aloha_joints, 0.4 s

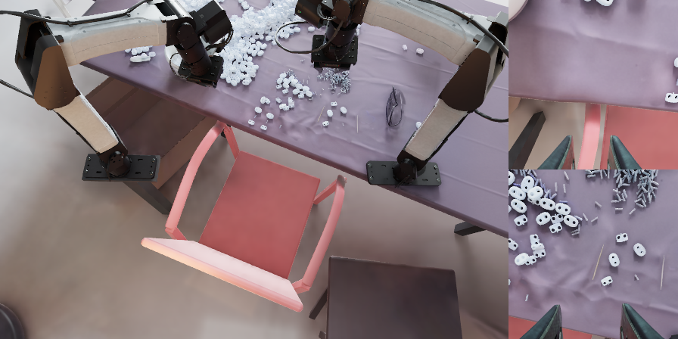R joints 54 97 93 -82 11 58, 215 -164 187, 20 -6 -98, -9 -100 4, 37. L joints -53 92 75 -62 -3 -38, 203 145 133, 16 -13 -98, -26 -96 8, 22. Camera -316 11 812, 37 1 -93, 3 -100 0
[-0.927, 1.598, 1.301, -1.078, -0.052, -0.668, 0.23, 0.934, 1.694, 1.628, -1.434, 0.192, 1.010, 0.37]

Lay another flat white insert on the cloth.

[-0.537, 1.291, 1.247, -1.249, -0.085, -0.359, 0.23, 0.963, 1.741, 1.671, -1.422, 0.185, 1.100, 0.36]
